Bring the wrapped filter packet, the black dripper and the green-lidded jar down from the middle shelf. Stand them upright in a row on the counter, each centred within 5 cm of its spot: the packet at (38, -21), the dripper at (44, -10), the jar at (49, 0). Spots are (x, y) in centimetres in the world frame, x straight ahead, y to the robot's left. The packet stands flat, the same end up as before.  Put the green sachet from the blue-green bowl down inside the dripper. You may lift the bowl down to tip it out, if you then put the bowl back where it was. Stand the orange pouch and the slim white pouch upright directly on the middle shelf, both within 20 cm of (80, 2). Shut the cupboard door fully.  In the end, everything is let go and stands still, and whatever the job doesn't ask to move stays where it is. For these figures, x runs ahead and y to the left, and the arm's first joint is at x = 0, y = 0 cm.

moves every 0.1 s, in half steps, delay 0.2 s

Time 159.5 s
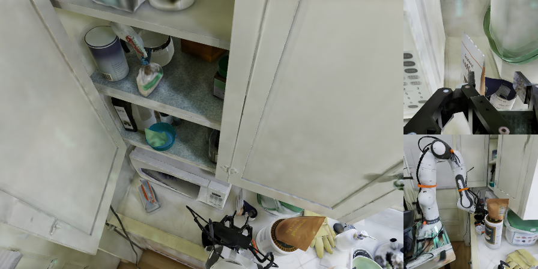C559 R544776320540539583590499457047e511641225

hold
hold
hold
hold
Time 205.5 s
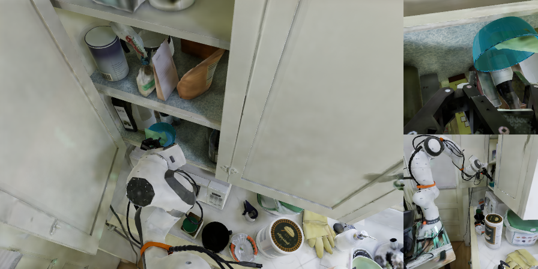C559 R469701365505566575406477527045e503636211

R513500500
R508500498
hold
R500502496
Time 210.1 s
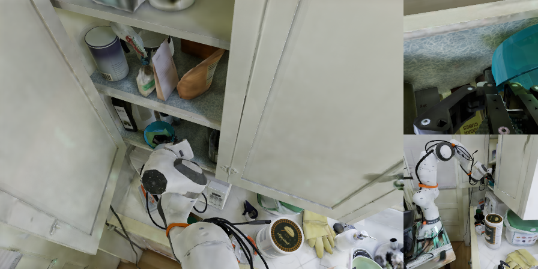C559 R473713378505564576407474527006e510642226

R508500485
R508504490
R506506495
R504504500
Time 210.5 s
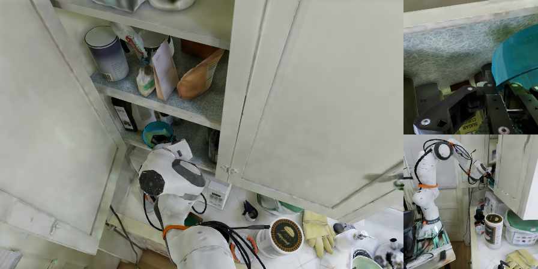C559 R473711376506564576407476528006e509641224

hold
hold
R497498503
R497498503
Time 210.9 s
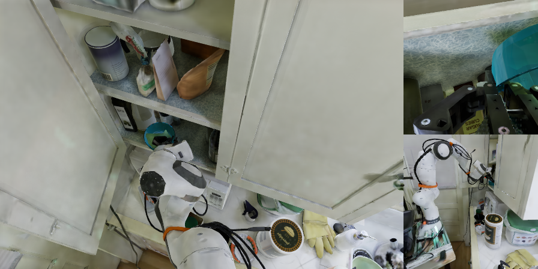C559 R474712375506565576407476528006e509640223

R497498503
R497498503
R499498503
R500500504
R500500504
R500498504
R500498504
R500500504
R500500504
R491498486
R485498467
R470496426
R458496385
R458500339499502498494
R464504309498506496494
R511526301497514488494
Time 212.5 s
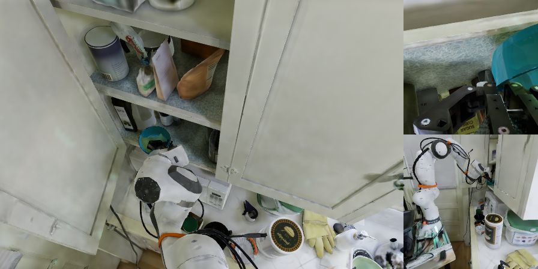C559 R469712368504565576407475526006e506639218

R554546303494520483494
R603566324494528477494
R634578343491532476494
R645584357491534476494
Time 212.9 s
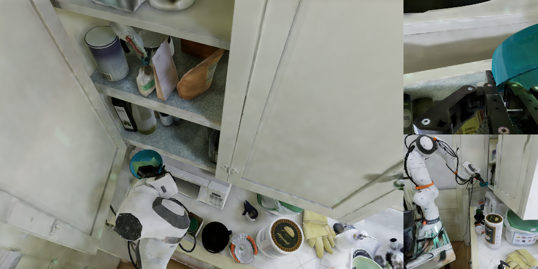C559 R465715347508567573406480529006e498635200

R646584368491534476494
R644584373492534473494
R643582376494534472494
R639580378495532469494
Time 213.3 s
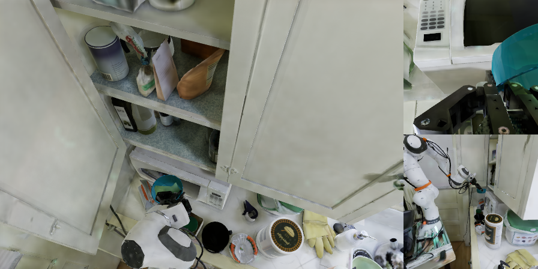C559 R483728327527571566410495543006e492635184

R639580380495530469494
R637580381495530469494
R638578383495530469494
R633576387495528469494
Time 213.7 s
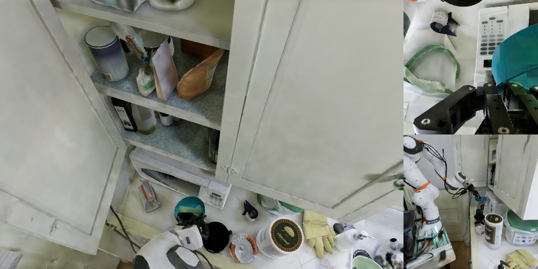C559 R505744308548570553419512557006e486638177

R630574391495526469494
R612562415488516464494
R596552436479506459494e497494561
R557530476468488455494e520486572
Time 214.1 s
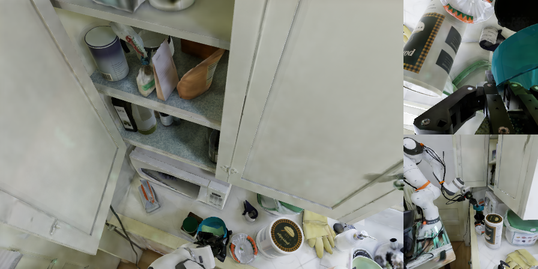C559 R525757292565565540431528567006e481639178

R526516508459476455494
R498502538453466456494
R485492558448462456494
R480490567448460458494
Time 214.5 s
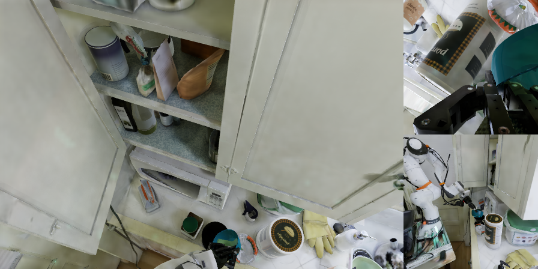C559 R535761285578554533438554557006e481638186

R478492567446460459494
R478496566445462462494
R474500563446464464494
R469504561447466467494
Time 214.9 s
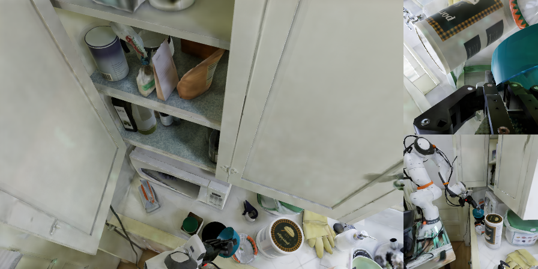C559 R532758293583544535446580527006e486637196

R465508558449470471494
R464512554452472472494
R462516555452474474494
R462520551451474476494
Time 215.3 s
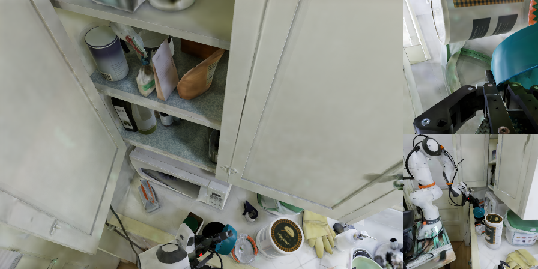C559 R528757299585538536461592495006e496636207

R459524550451474476494e585536606
R458526546451474476494
R457526544453476475494
R458528542453476475494
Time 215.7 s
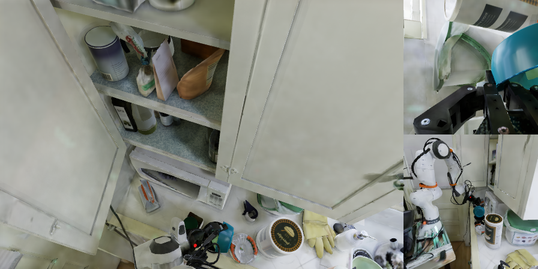C559 R524758304586535537477592467006e507639220

R459530541452476474494
R463530539455476475494
R465530538457478474494
R470526536464480479494
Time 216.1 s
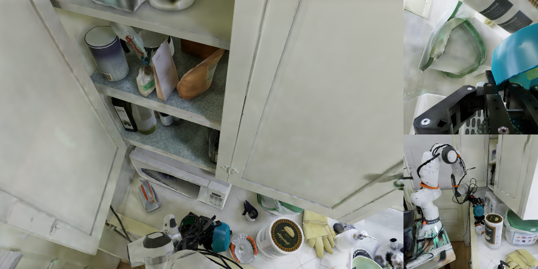C559 R518761307587534537493582443006e513644231

R474522534472484482494e495532546
R480514529486488489494e492522530
R488506526495490494494
R490500522502492495494
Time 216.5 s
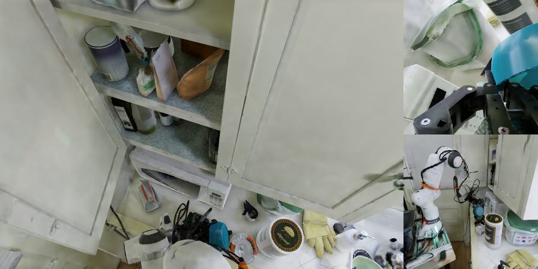C559 R515765310587533536505568427006e515649238

R494496520505492496494
R494496520505494497494
R492498521505494497494
R494498516504496498494
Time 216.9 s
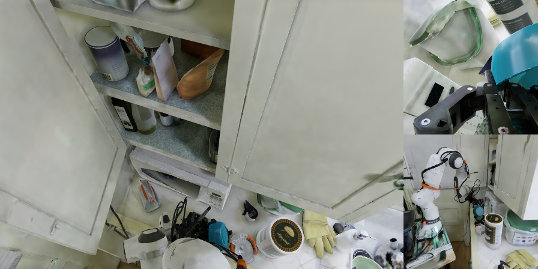C559 R514765310587533536507566425006e514650240

R494500511
R498500505
hold
hold
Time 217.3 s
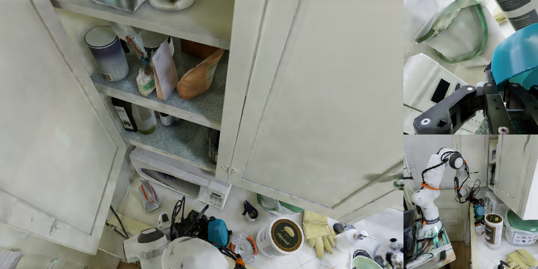C559 R514765313587531539509567426006e514651240

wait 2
R499488498511502506494
R499476498521504512494
R499450498539506526494
R501426497553508539494
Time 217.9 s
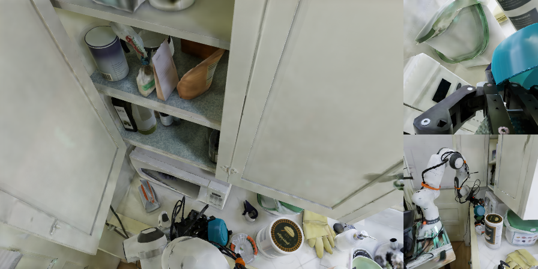C559 R514765313587531539508568427006e514650239

R503412492560510543494
R506406480559512541494
R501408473556512540494
R494412472553512539494
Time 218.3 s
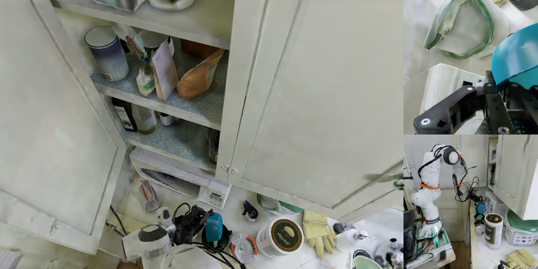C559 R511757317581538543489584446006e511644229

R482404475559514546494
R471396480563516555494
R455386488568518565494
R442380494572518575494
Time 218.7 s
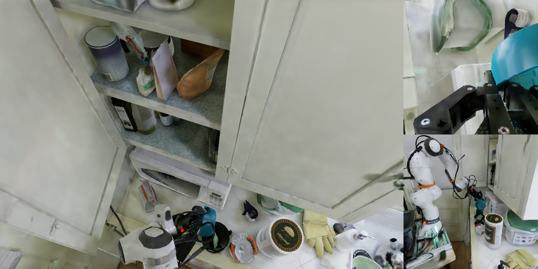C559 R508749317574546548467588466006e496636207

R427386505570518584494
R421396515566518590494
R413412536555520596494
R406424555546520600494
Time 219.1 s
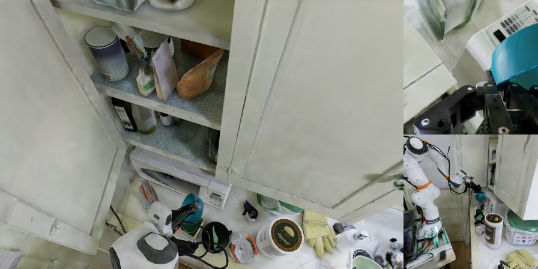C559 R496729321557554562430571502006e484638183

R396438584535518603494
R387446608524516604494
R393460636515512599494
R401474656509510595494
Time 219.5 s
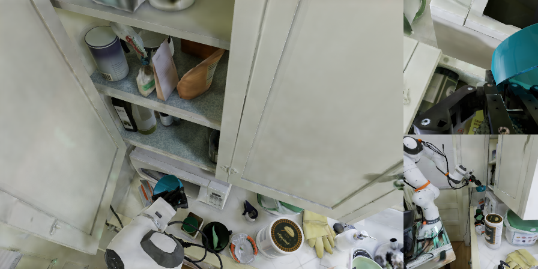C559 R481715330534560573406527522006e486638179

R448494677505506573494
R487510689500504553494
R514516683500502533494
R524518670500500524494
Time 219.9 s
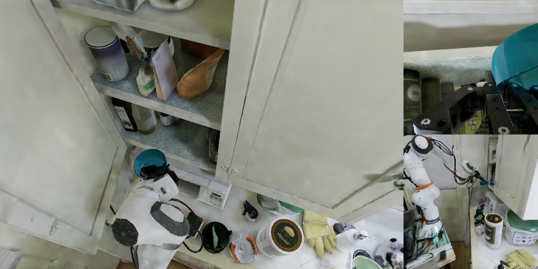C559 R469709346515563576404490527006e493635194

R522522638499500516494
R512524607501500511494
R501524568502500508494
R492524539501500506494
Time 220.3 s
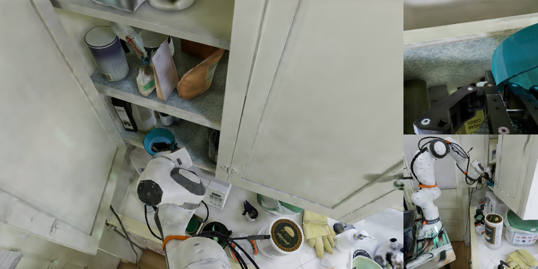C559 R475713371508565575406479528006e509639220

R487512519
R488508508
R489508501
R491508500
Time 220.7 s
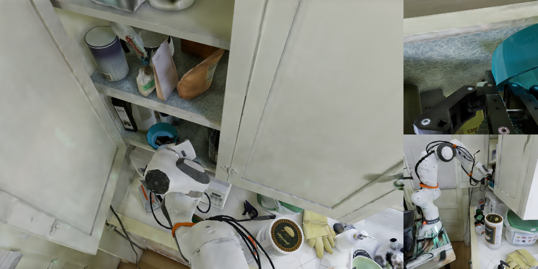C559 R476716378506565576406477527006e514643228

R493508499
R493508499
R493508499
R495508498
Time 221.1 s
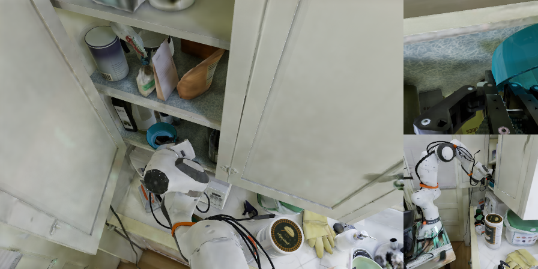C559 R475716378506565576407477527006e514643228

R496508500
R497508499
R497508499
R497508499
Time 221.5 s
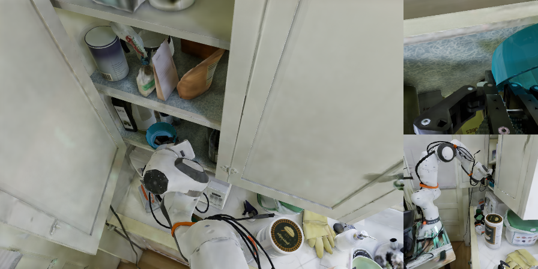C559 R475716378506565576407476528006e514643229

R499508498
R499508498500500500528
R499508498500500500528
R499508498498500501526
R502498499500500500517
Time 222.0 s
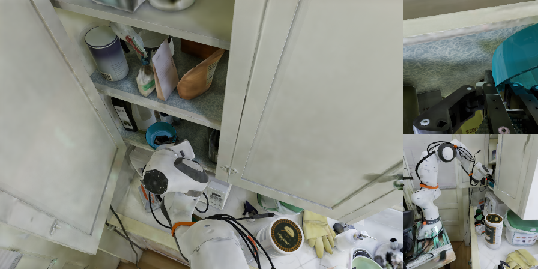C559 R475716378506565576407476528007e514643229

R506486499502500499508
R506480499
R506480499
R506482499
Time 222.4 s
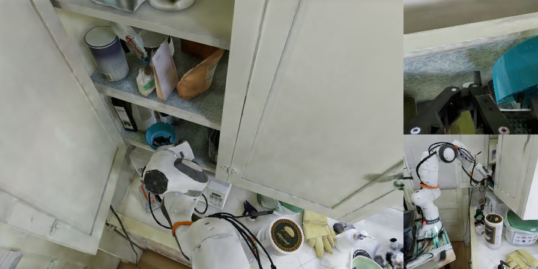C559 R474719378505566575407476528034e515644230

R505486497
R505492497
R503498497
R503502497
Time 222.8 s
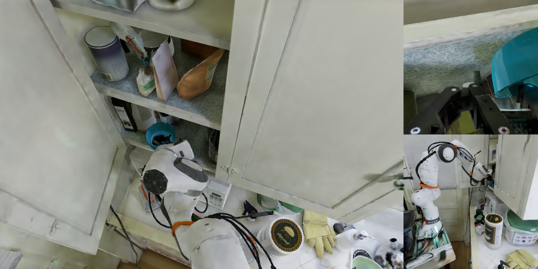C559 R474717378506565576407476528034e514644229

R498488486
R494472477
R487448453
R484430432498498496500
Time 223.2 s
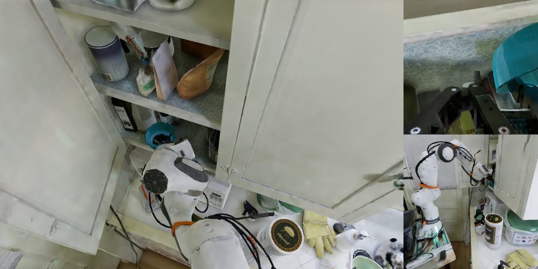C559 R475715378506565576407476528034e514643228

R486438407499494489492
R489454391499490483492
R494472373499488478487
R499480364499488474492
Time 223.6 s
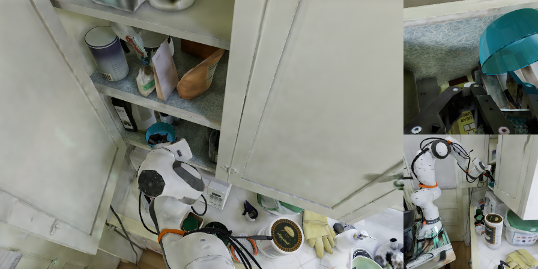C559 R472706373504565576407475526031e510639221

R497476342500486471485
R493468324499484470490
R478462310499484474487
R469462300498486477494
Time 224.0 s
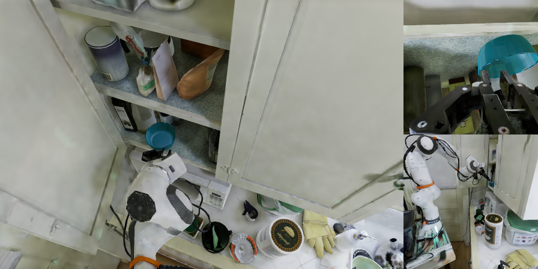C559 R469701354505566575403486518012e496635198

R457470297496490482494
R448476299493492485500
R440482305493494490500
R435484312493494494500
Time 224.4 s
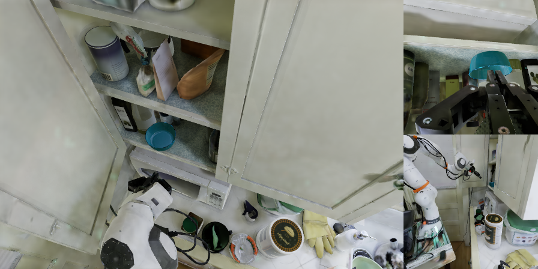C559 R462694328506566575401496511001e493638170

R431484318494496496500
R430484321492498497500
R427484324493500499500
R422486327493500499500
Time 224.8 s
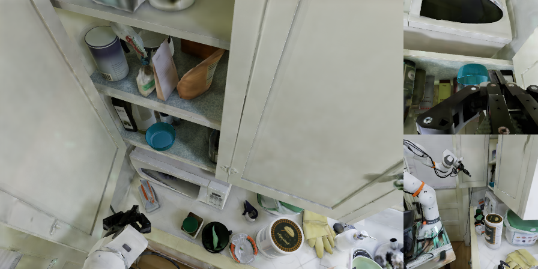C559 R452690304505567574400499507000e498646149

R402488342497504499500
R386488359499508498500e496542458
R355490402503514497500e440514490
R333494441505520496500
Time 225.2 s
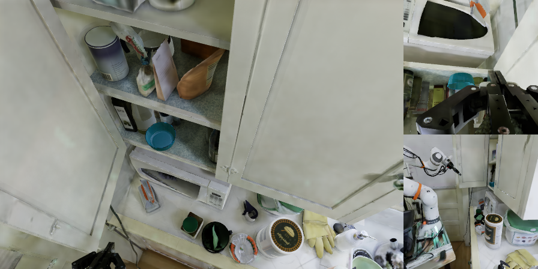C559 R438686275504568573400499506000e507656134

R320498487507526497500
R311504520507528497500
R341506567504530498500
R375502602500530500500
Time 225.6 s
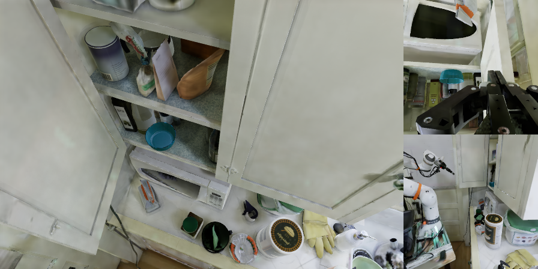C559 R416684263510562578401500513000e497660132

R431496613496524502500
R469490609495520503500
R489488580493514503500
R490492553492510502500
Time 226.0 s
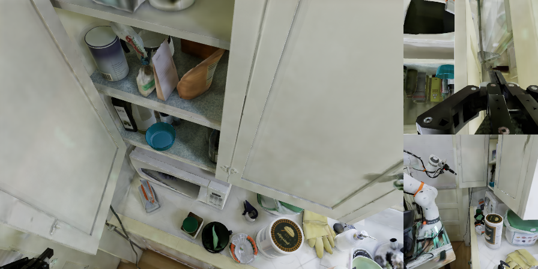C559 R401686277522559578404500527000e474659142

R485496525494506501500
R482498508
R480498500
R484498499
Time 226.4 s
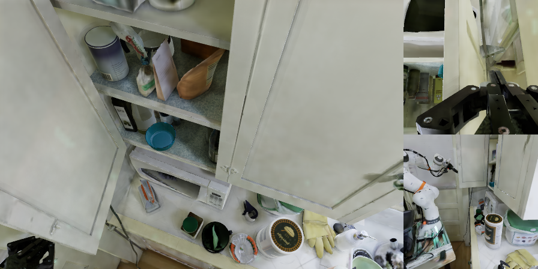C559 R402685286525561575405500531000e469657149

R485498500
R488498503
R492498506
R495500504
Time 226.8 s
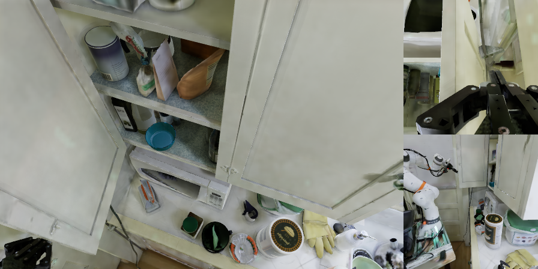C559 R401684285526561575405500532000e469656150

hold
hold
hold
hold
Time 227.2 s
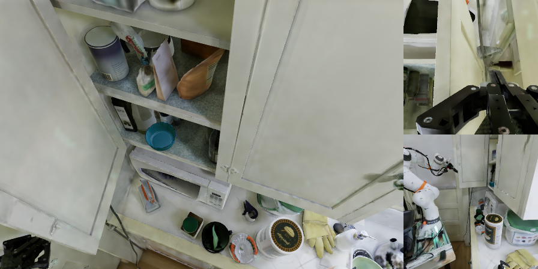C559 R400684286525562574405500532000e469654153

hold
R504498498
R504498498
R504498498
R504498498
R504498498
R504498498
R504498500
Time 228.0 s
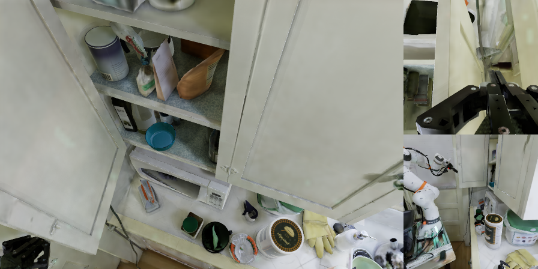C559 R399685286525562574405500532000e469654153

R504500500
R504500500
R505502502
R505502502
